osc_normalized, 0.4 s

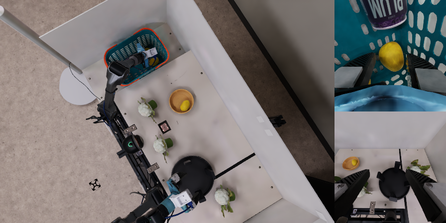R 204 -278 474, 78 3 -63, 2 -100 -2, 96. L 388 550 43, 29 36 -89, 16 90 41, 59. Camera 226 -17 1597, 6 9 -99, 86 -51 0

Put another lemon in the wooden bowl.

[0.000, 0.000, 0.000, 0.000, 0.000, 0.000, -1.00, 0.018, 0.020, -0.054, -0.003, 0.010, -0.017, -0.08]
